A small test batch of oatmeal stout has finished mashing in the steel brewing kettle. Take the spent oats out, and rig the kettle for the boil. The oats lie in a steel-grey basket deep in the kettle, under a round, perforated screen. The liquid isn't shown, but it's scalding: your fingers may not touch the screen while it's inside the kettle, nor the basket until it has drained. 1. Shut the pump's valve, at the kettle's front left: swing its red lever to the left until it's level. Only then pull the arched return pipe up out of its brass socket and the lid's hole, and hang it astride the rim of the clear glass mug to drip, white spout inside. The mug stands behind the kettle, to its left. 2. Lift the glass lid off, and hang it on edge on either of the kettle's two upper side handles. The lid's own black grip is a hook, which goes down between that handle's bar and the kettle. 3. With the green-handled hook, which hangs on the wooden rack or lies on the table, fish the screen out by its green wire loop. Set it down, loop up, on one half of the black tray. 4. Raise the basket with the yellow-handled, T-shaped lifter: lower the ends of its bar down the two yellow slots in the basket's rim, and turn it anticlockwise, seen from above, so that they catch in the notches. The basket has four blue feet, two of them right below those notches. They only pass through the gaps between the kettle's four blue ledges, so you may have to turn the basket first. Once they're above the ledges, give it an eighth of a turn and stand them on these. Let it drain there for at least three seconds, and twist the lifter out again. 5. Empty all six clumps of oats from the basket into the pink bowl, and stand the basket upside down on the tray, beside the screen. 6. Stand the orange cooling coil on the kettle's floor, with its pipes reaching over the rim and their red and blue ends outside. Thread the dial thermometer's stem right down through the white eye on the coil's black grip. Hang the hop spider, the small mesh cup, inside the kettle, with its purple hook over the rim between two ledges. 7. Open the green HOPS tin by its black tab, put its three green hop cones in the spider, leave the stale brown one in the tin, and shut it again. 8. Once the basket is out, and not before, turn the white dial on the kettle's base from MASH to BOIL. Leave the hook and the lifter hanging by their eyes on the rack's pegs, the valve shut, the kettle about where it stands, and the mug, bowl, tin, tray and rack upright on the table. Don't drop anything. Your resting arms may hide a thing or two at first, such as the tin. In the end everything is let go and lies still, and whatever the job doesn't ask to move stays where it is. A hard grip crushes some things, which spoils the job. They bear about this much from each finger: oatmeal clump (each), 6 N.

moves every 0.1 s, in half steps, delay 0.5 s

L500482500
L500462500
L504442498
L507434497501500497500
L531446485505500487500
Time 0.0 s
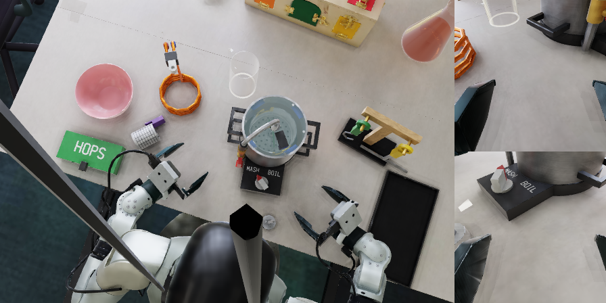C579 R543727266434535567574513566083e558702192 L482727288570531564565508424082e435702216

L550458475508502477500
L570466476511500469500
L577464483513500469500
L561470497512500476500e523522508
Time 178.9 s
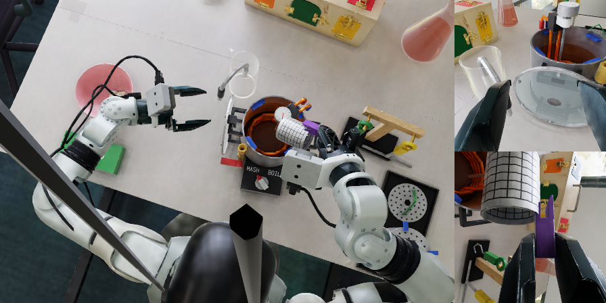C579 R538667290485563576511424564013e573656228 L490696308596522516517501401056e425679261

R478498515502484488490e492498518
R466494523505476481490e489496526
R456494529505470474490e484494535
R450500531505464465490e479492539
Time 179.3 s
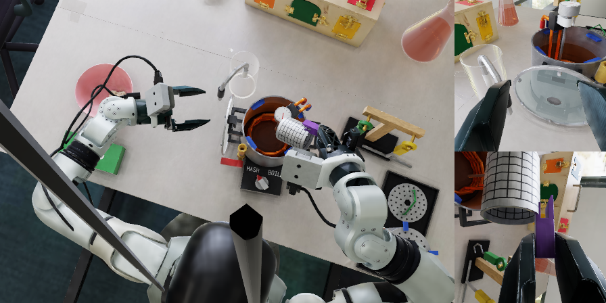C579 R538667290485563576511424565013e573656228 L490696308596522517517500401056e425679261

R445508533507460458490e474492543
R444516532506456450490e469492545
R440522529505454444490e465490547
R446528526507454437490e460488545
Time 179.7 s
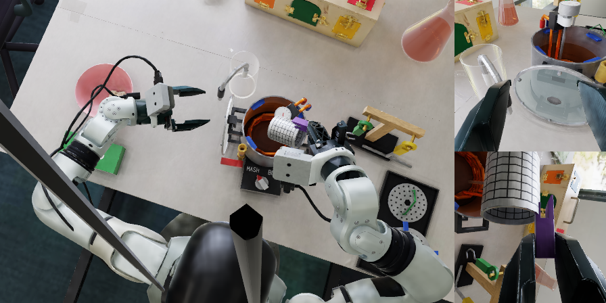C579 R533668293481564575499424565013e572656232 L490696308596522517517500401056e425679261

R452534526506456430490e457486542
R462538524506458426490e453486539
R470538523506460426490e453486534
R482536520506464426490e456486529
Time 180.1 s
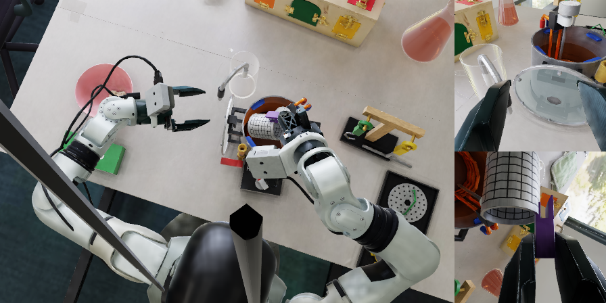C579 R522670298477567571464427558013e567655240 L490696308596522517517500401056e425679261

R490532517508468430490e456486524
R496526517508474434490e460488519
R502518514507478443490e467490514
R505510513506484456490e474492511
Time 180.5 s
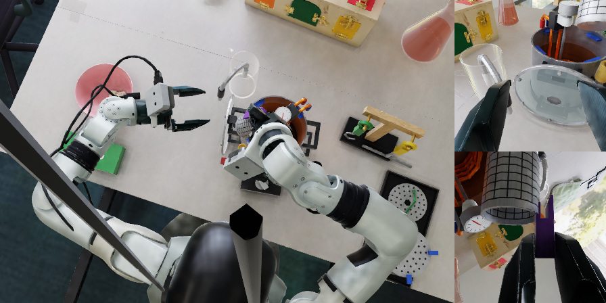C579 R512677301485573567424448539013e559653248 L490696308596522517517500401056e425679261

R508502510506492472490e484494504
R507496506505498485490e492494501
R504492505504500494490
R503492503
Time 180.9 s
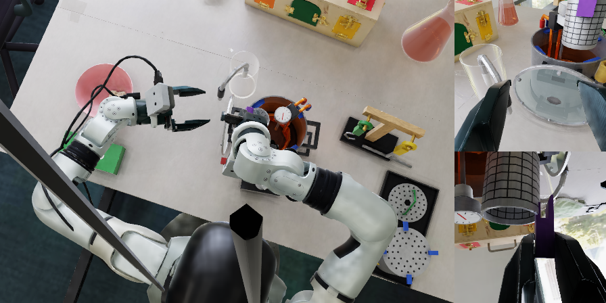C579 R509684304502573568403486518013e551651252 L490696308596522517517500401056e425679261

R503492503
R503490503
R501492502
R501494502
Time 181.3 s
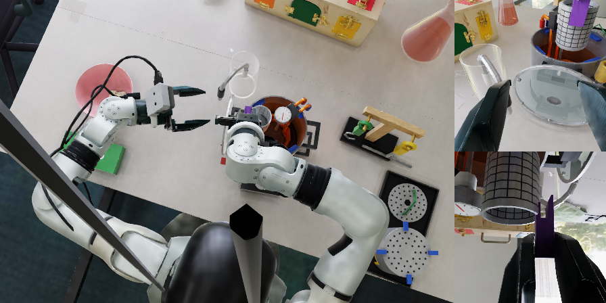C579 R510686305507572569401496514013e549651253 L490696308596522517517500401056e425679261

R503496501
hold
hold
hold
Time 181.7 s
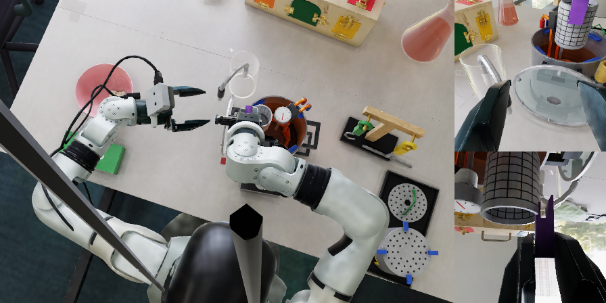C579 R510685305508571570401497514013e549650253 L490696308596522517517500401056e425679261

hold
R498518501501502502490
R498538501
R496550500
